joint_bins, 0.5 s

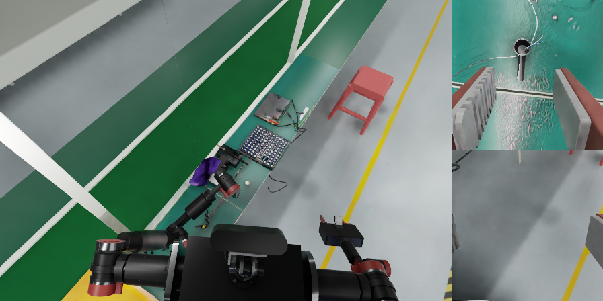R joints 65 -69 -70 -136 28 65 2, 305 -398 130, 76 1 -64, 2 -100 0, 70. L joints -110 -117 135 -83 9 105 -23, 427 66 54, 18 -8 -98, -40 -91 0, 33. Camera -93 40 1276, 53 3 -85, 8 -100 1

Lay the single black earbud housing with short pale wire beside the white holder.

128 128 128 128 128 128 128 255 136 135 130 138 129 106 130 79
